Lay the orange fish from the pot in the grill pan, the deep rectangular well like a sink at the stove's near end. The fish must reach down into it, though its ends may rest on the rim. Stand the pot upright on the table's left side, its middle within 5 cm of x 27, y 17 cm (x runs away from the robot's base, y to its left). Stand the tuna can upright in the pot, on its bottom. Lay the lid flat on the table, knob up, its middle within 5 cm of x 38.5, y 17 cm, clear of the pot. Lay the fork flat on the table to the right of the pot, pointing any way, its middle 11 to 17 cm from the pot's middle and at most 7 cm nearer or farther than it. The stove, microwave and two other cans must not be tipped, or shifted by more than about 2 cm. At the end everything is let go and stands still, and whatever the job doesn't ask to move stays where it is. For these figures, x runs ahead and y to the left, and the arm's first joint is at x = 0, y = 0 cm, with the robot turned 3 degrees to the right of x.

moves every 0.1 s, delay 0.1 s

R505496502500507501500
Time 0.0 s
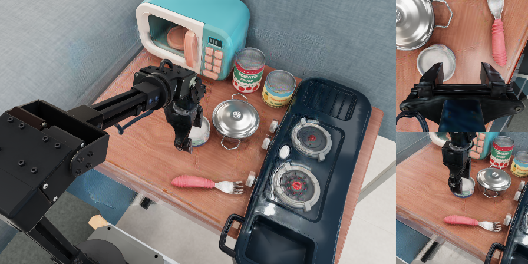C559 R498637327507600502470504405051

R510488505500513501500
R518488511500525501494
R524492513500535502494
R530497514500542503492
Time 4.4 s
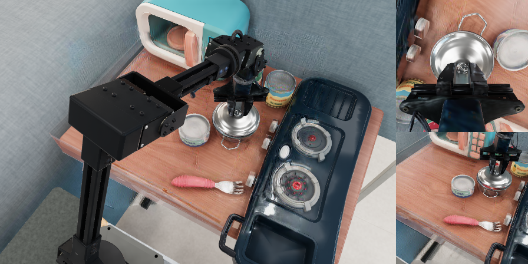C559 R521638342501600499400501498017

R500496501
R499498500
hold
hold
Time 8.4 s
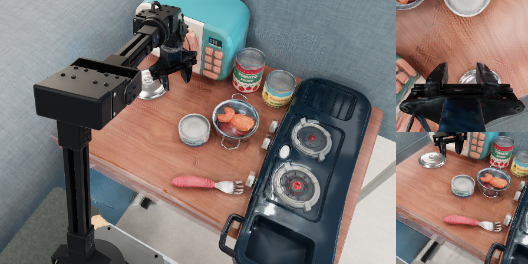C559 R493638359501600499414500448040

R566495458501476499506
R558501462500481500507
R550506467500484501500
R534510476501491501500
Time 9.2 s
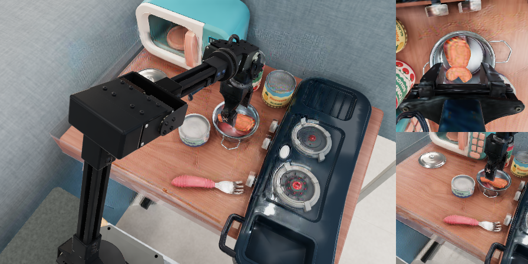C559 R521641343502600500446501416050

R502500498
R503499498
R502499498
R503499498
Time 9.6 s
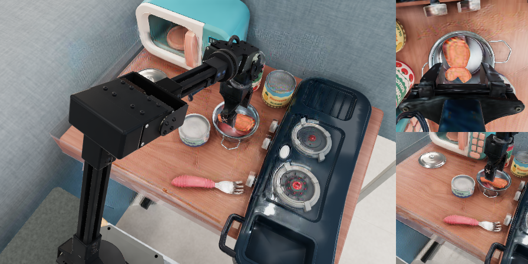C559 R521641343501600501446501416050

R502499499
hold
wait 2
R501507500
R502516499
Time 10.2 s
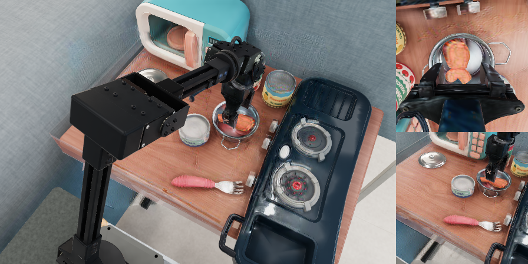C559 R521641342501600501446502416050

R502521499
R500524497
R499519498
R499515499
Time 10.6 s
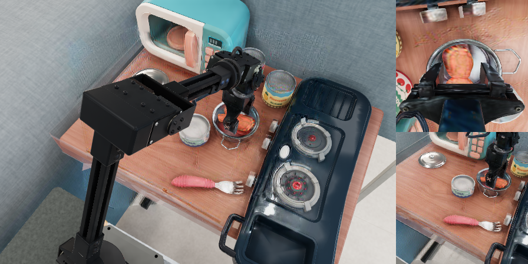C559 R522647342502600502446502416050

R499509499499500500460
R499505499499500500460
R499502499499500500463
R500502499499500500468
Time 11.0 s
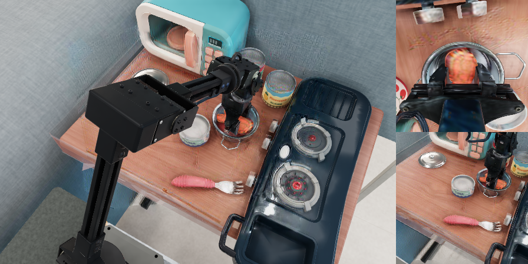C559 R522650342501600501446502416033

R499502499499500500468
R500502499499500500468
R500491501500500500490
R501481502501499499490
R501473502
R499470501
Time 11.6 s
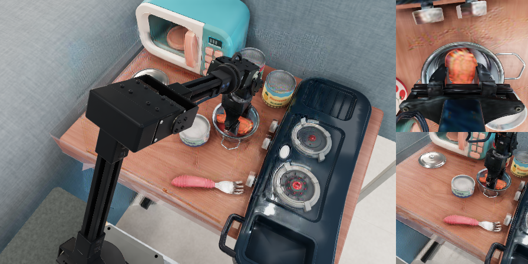C559 R522649342501600501446501416033

R500469502
R500474502
R500484501
R501491501
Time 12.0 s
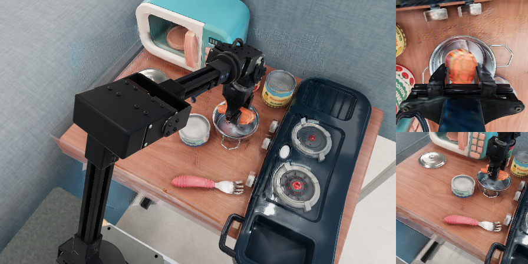C559 R522641342501600501446502416033

R500494501
R500494501
R499495500
R500495500
R500496500
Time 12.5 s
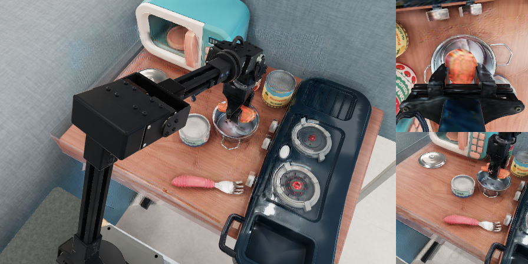C559 R522640342501600501446502416033

R500497500
R499498501
hold
hold
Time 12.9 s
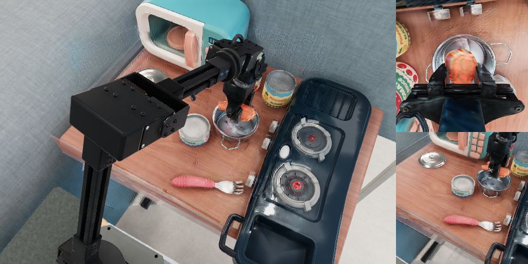C559 R522639343502600502446503416033

R500494492
R501487485
R506484466500499500490
R511486447501499500490
R516490433501501499490
